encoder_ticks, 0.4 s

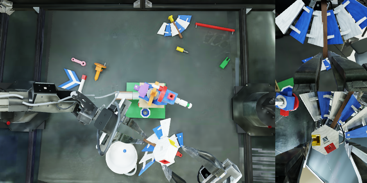R joints 49 1 25 -86 89 -81, -116 -85 303, 65 75 -7, -74 61 -30, 60. L joints 3 1 40 51 -42 -47, -89 -10 203, -47 -86 -18, -88 45 17, 8. Camera 2 -4 694, 9 2 -100, 1 -100 -2
2608,2059,2330,1073,3062,1124,60,2086,2062,2500,2624,1569,1518,8

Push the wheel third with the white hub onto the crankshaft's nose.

2619,2057,2329,1080,3073,1124,60,2086,2062,2500,2625,1568,1518,0
